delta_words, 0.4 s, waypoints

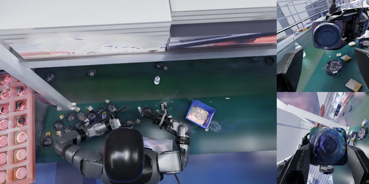R 20 888 232, -92 -16 35, -5 95 32, 48. L -35 892 219, 92 -7 38, 38 32 -87, 70. Camera 1000, 0 93 36, 100 0 0

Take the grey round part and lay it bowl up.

R right 0 tipaway 0 close 6 L right 37 up 8 away 14 tipaway 0
